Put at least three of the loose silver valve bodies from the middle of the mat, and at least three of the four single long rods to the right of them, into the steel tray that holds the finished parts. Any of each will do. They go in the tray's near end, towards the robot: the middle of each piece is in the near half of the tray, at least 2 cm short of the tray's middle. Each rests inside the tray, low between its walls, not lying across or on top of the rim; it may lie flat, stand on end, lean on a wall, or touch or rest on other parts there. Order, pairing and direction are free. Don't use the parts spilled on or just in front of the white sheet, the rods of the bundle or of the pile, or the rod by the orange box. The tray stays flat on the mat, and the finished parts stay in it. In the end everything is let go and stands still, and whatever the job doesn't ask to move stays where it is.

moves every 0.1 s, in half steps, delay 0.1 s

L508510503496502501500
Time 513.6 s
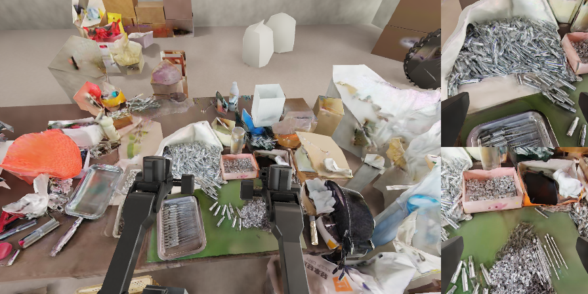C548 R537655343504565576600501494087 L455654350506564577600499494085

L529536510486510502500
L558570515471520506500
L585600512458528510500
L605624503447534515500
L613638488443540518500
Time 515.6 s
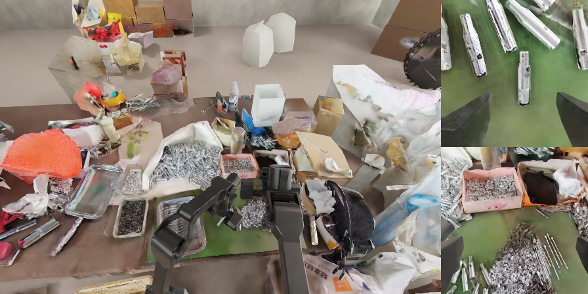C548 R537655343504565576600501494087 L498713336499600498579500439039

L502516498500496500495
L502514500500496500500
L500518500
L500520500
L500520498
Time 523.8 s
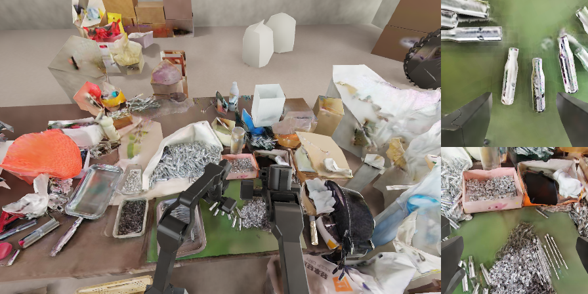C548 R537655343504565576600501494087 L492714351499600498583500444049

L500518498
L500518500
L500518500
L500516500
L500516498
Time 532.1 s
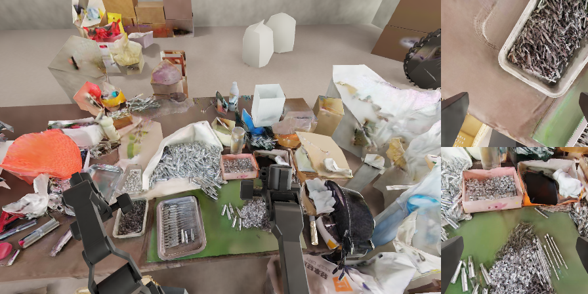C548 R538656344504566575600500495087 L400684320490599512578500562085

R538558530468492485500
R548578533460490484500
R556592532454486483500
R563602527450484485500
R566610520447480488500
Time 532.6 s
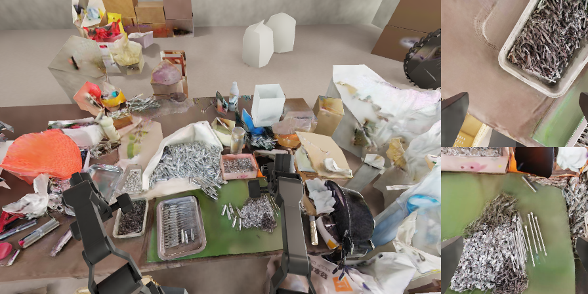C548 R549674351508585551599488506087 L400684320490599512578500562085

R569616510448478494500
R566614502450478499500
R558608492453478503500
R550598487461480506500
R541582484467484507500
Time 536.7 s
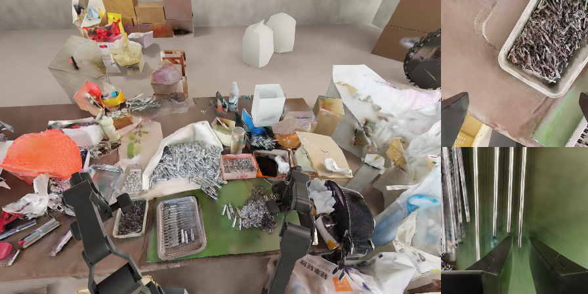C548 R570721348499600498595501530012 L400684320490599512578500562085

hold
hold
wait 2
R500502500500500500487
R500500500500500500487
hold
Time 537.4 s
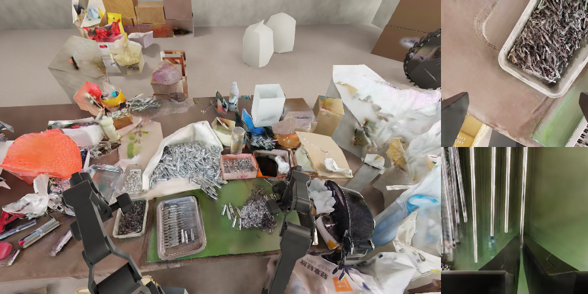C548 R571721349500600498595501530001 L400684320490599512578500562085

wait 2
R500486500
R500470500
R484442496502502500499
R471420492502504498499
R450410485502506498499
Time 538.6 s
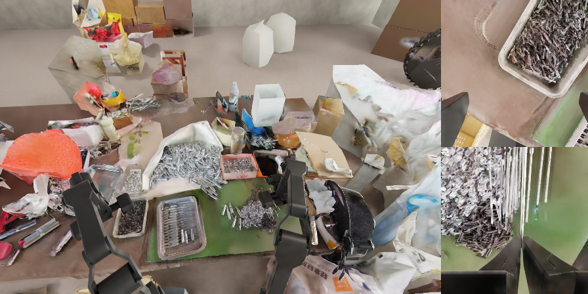C548 R560700345499600497597501526001 L400684320490599512578500562085

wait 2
R494498501
R475502506
R451506515
R424508519
R400512520
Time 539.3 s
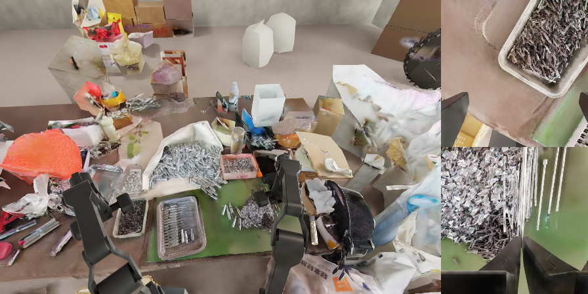C548 R553701347500600498596501527001 L400684320490599512578500562085

R378514517500502500499
R361518510
R346518500
R336518486500504500499
R332520471
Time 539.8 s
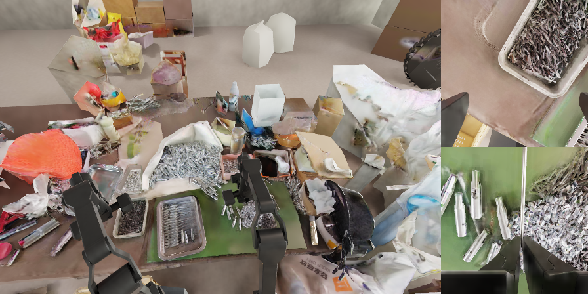C548 R520704349501600498597500526001 L400684320490599512578500562085

R331520455
R335522439
R343520424500502500499
R355518414
R370518410500504500499
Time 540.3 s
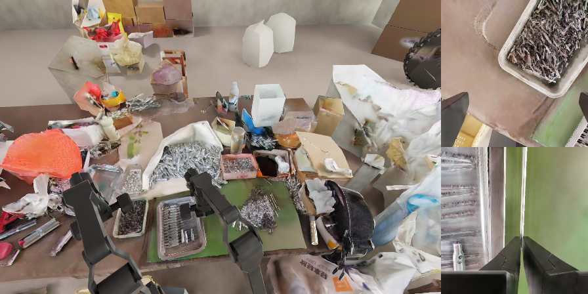C548 R479709334502600498597499525001 L400684320490599512578500562085

R386516407
R404516409
R423514416
R442512429498502500499
R461508446
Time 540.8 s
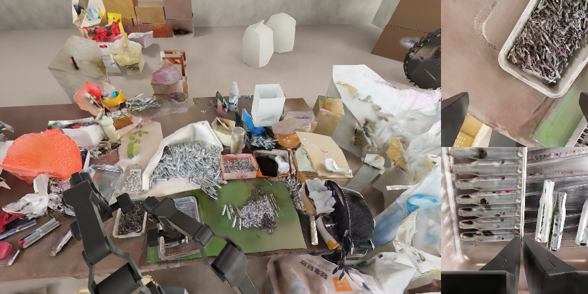C548 R454713312502600499597498523001 L400684320490599512578500562085

R478504469
R492502489
hold
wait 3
R500506500
R502510500
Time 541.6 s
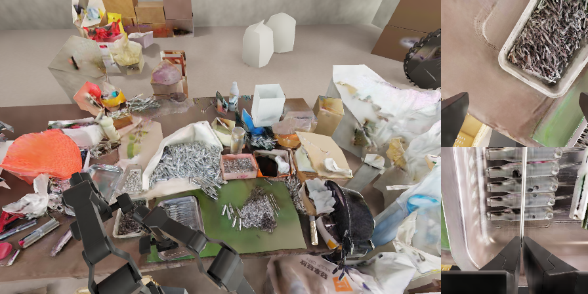C548 R450714307503600498597498523001 L400684320490599512578500562085

R500512498
R500512500
R500512500
R498512500
R500508500500500500514
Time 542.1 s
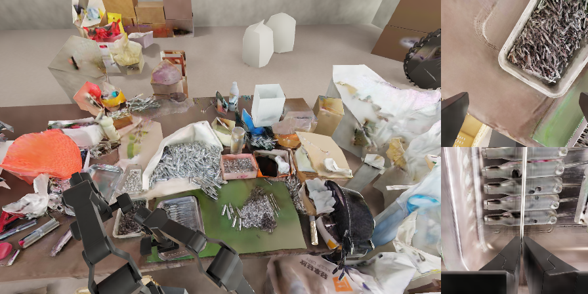C548 R450717307503600498597498523001 L400684320490599512578500562085

R500504500500500500512
R500500500500500500510
hold
hold
hold
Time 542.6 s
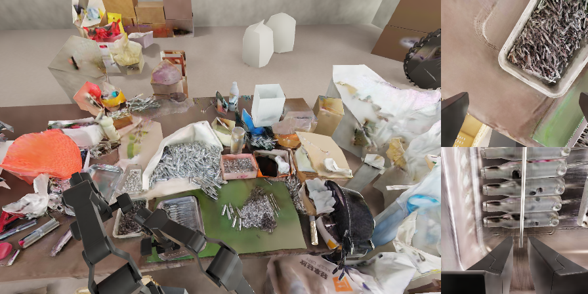C548 R450718307503600498597498523011 L400684320490599512578500562085

hold
R500470500
R500440500
R500428500500500500511
R500434500502500500511
R515434508500500500505
R532426517
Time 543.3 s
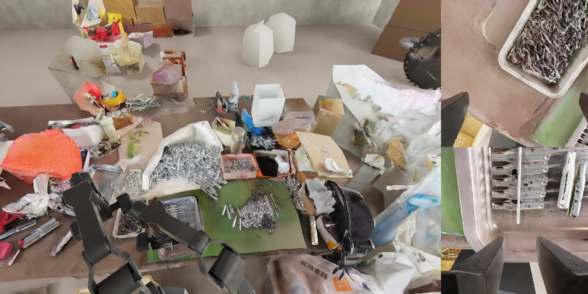C548 R450704307503600498597498522024 L400684320490599512578500562085

R524454514
R508484503
hold
hold
hold
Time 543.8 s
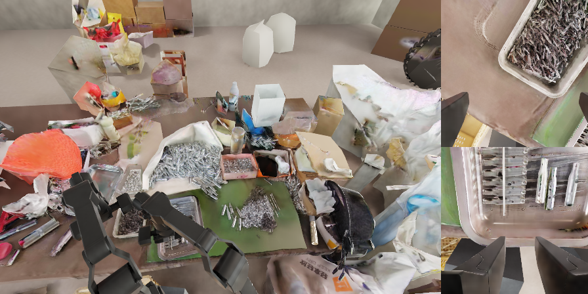C548 R454696309503600498597498523022 L400684320490599512578500562085

hold
R503500507
R512504526
R527508552502500502500
R545512579501500504500
R564516602501498504500
R584518615501498504500
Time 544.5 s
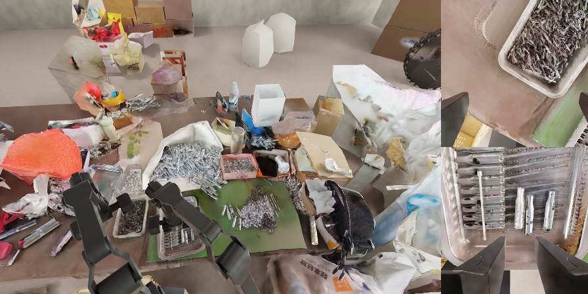C548 R460698321501600499598499522022 L400684320490599512578500562085

R605522625503498505500
R627524628505498505500
R648526623505498505500
R668528611506498503500
R682528595508496501500
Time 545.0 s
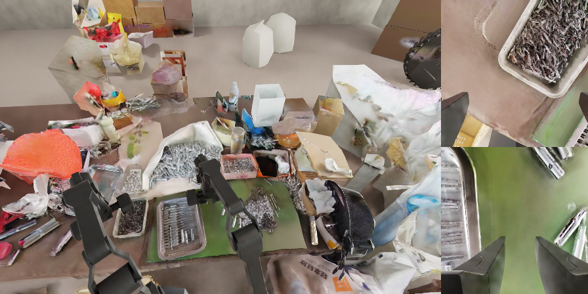C548 R491704352496600501597503523022 L400684320490599512578500562085

R688526580508496501500
R689526560508498501500
R686524541508498499500
R672522523507498497500
R650520508505498497500
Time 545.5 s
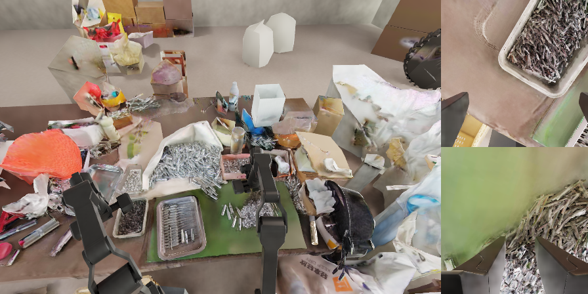C548 R538711368495600507597503525022 L400684320490599512578500562085

R623516500504498499500
R591512497
R553508498502498498500
R520502499
hold
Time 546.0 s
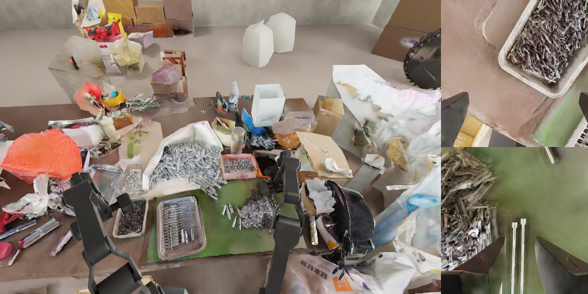C548 R562714368496599510597501526022 L400684320490599512578500562085

hold
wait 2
R502508498
R503516496
R503522496
R500520498
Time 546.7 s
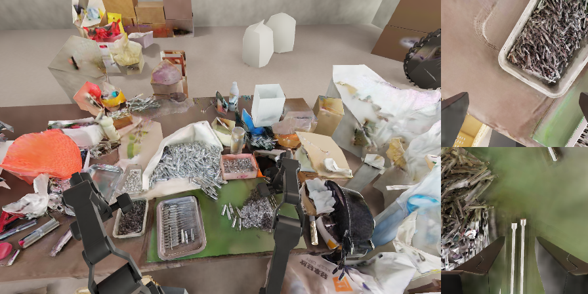C548 R562716368496599510596501526022 L400684320490599512578500562085

R500522498
R500522498
R500516498
R500512500
R498506500
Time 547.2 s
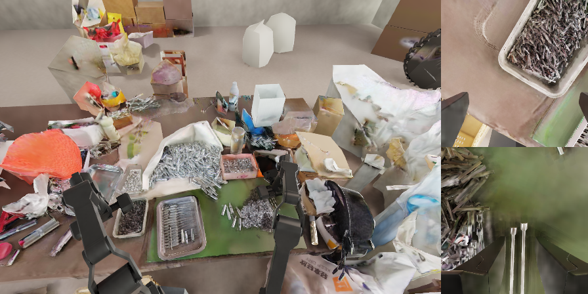C548 R562721368496599510596501526022 L400684320490599512578500562085

hold
R500502498500500500483
R500502500500500500483
R500504500500500502495
R500502500
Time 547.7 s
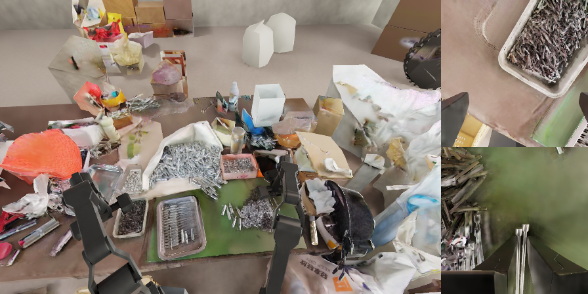C548 R562721368496599511597501526007 L400684320490599512578500562085

hold
hold
R498486498
R500472498
R486440496500502498500
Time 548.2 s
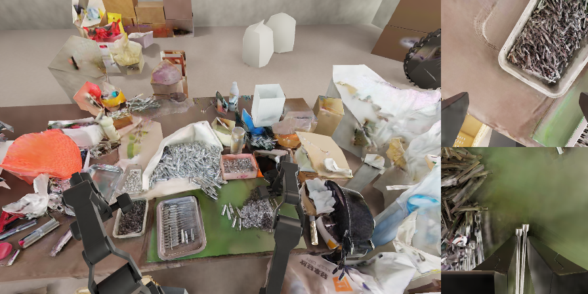C548 R562720367496599510597502526007 L400684320490599512578500562085

R471416492
R448406484502504500500
R436408479
R460444486
R488480496
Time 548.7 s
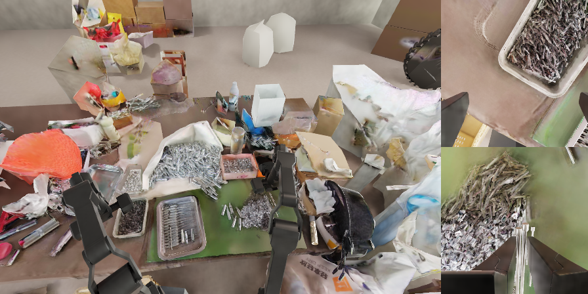C548 R552701364495599510597502524007 L400684320490599512578500562085

R506498501
hold
hold
R500496502
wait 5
R490502501
R461504504
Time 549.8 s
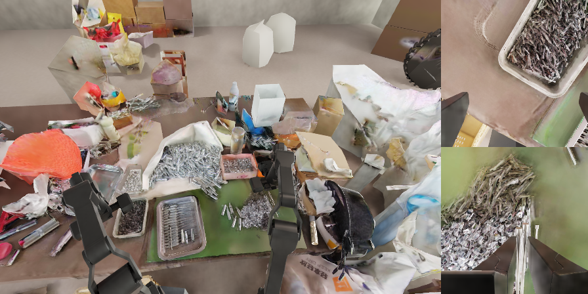C548 R551700364496599510597502524007 L400684320490599512578500562085

R420510508
R382516507498502500500
R350520500
R326522487
R310526472498502500500
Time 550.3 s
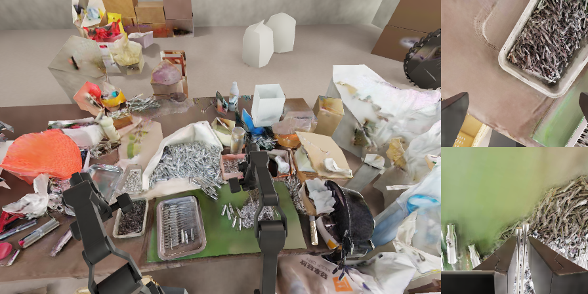C548 R525703365497599510597501524007 L400684320490599512578500562085

R305528451
R306526433
R314526414
R330522402502502498500
R353522398
